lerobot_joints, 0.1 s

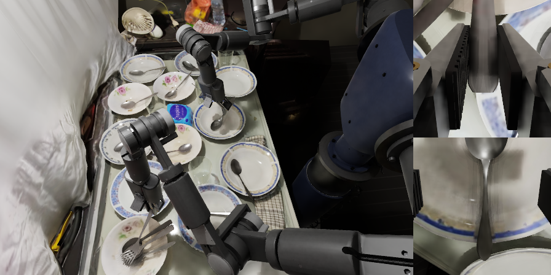R joints -23 95 37 -63 43 125 -21, 461 -143 128, -10 -26 -96, 94 -33 -1, 63. L joints -136 -93 122 -86 -20 126 -115, 563 303 134, 2 8 -100, 98 -21 0, 15. Camera 344 493 850, 14 -56 -82, -97 -24 0
{"right_j1.pos": -23.3, "right_j2.pos": 95.0, "right_j3.pos": 37.3, "right_j4.pos": -63.0, "right_j5.pos": 43.2, "right_j6.pos": 125.4, "right_j7.pos": -21.2, "right_grip.pos": 84, "left_j1.pos": -135.7, "left_j2.pos": -93.0, "left_j3.pos": 122.4, "left_j4.pos": -85.6, "left_j5.pos": -20.1, "left_j6.pos": 126.5, "left_j7.pos": -115.5, "left_grip.pos": 20}

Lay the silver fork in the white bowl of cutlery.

{"right_j1.pos": -25.4, "right_j2.pos": 92.2, "right_j3.pos": 36.6, "right_j4.pos": -66.5, "right_j5.pos": 43.7, "right_j6.pos": 125.0, "right_j7.pos": -20.9, "right_grip.pos": 35, "left_j1.pos": -135.3, "left_j2.pos": -93.3, "left_j3.pos": 123.0, "left_j4.pos": -84.5, "left_j5.pos": -19.5, "left_j6.pos": 125.2, "left_j7.pos": -115.7, "left_grip.pos": 0}
